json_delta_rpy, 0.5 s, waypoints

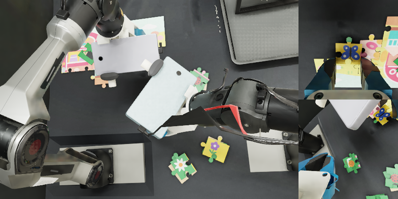R 91 91 90, 12 63 -76, 77 -55 -33, 0. L 314 123 34, 11 -3 -99, 4 100 -2, 49. Camera 1 0 703, 23 14 -96, -9 -98 -16

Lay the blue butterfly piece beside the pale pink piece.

{"right": {"position": {"x": 49.6, "y": -3.6, "z": 2.8}, "rotation": {"roll": 3.2, "pitch": 2.1, "yaw": -10.4}}, "left": {"position": {"x": -2.0, "y": -3.4, "z": -2.5}, "rotation": {"roll": -0.5, "pitch": 0.5, "yaw": -0.5}, "grip": 0.33}}
